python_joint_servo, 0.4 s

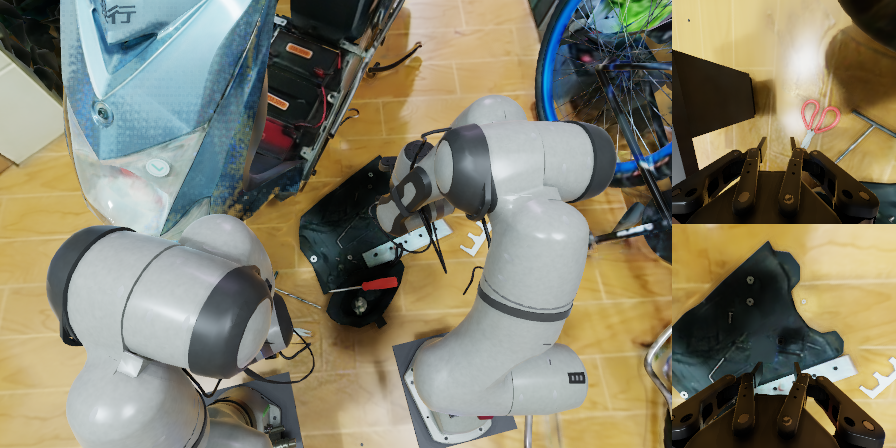R joints -12 40 4 -137 -20 175 21, 443 -274 89, -2 0 -100, -20 -98 0, 54. L joints -22 24 -12 -169 -44 173 -75, 152 141 131, -33 2 -95, 94 -8 -33, 40. Camera 87 -4 1212, 30 -7 -95, -23 -97 0
right.servo_j([-0.213, 0.693, 0.066, -2.397, -0.342, 3.056, 0.360])
right.gripper.move(0.054)
left.servo_j([-0.380, 0.413, -0.215, -2.945, -0.771, 3.012, -1.311])
left.gripper.move(0.040)

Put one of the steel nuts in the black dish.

right.servo_j([-0.273, 0.773, 0.090, -2.253, -0.337, 2.986, 0.298])
